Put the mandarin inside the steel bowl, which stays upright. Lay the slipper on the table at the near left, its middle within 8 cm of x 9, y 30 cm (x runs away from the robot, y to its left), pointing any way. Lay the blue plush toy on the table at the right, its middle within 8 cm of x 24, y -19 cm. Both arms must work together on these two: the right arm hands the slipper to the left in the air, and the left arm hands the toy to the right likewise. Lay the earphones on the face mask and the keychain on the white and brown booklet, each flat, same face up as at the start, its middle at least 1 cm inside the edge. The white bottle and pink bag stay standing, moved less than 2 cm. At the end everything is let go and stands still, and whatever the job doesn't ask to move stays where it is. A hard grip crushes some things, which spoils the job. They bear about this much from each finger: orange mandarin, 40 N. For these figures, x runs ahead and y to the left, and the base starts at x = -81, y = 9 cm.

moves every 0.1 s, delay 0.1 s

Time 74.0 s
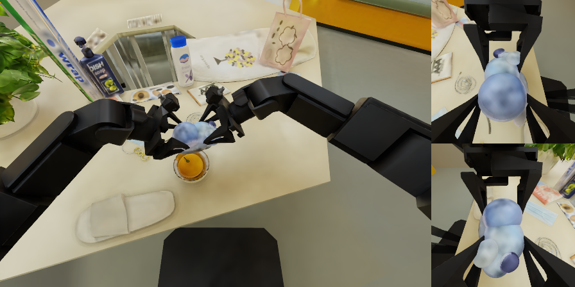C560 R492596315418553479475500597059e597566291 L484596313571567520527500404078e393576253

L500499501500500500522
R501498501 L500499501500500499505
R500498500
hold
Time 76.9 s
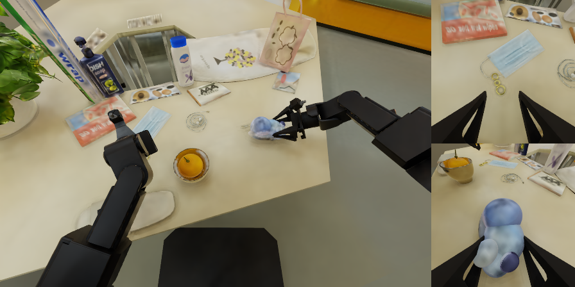C560 R553628341416554508510499600059e614564279 L442622320472581552587499550057e428604229

R498503498 L494528501498497500500
R498503498 L496518497497498500500
R498503498 L499507498
R498503498 L500504498
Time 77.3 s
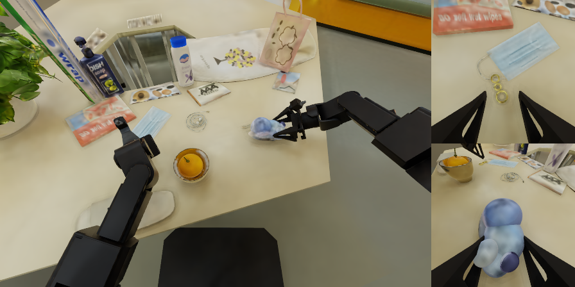C560 R552628341416554508510500600059e614564279 L440628321470581550585499552057e430605229

R498502498 L500503499
L500503499
L499503498
L500501499
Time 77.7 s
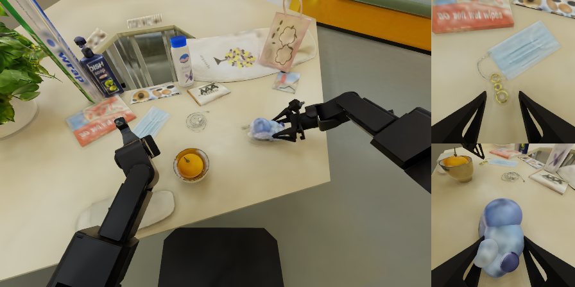C560 R552629341416554508509500600059e613564279 L440629321470581550585499552057e430605229

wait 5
L499501499
L498503499499499501500
L498506499
L499507499499498500500
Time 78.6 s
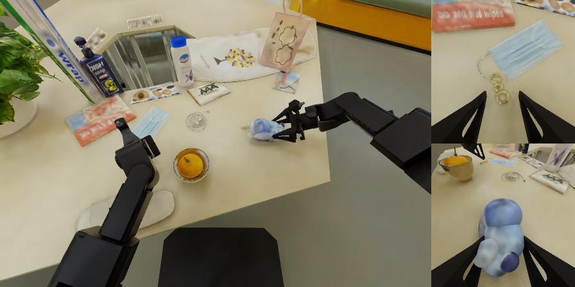C560 R552629341416554508509500600059e613564279 L439630321469582549585500553057e431605229

L498506500
L500506500
L499507500500499500500
L500506499
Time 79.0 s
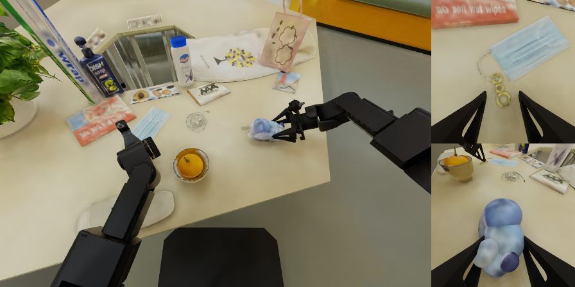C560 R552629341416554508509500600059e613564279 L439632321468581549584500555057e432605229

L501507498
L500507498
L500507498
L500507498
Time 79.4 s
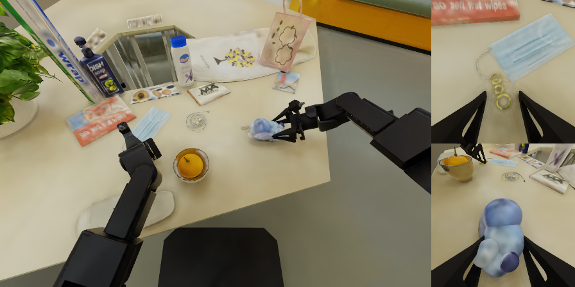C560 R552629341416554508509500600059e613564279 L439635321468581549583500555057e433606228

L500508498
L500507498
L500500500500500500500
hold
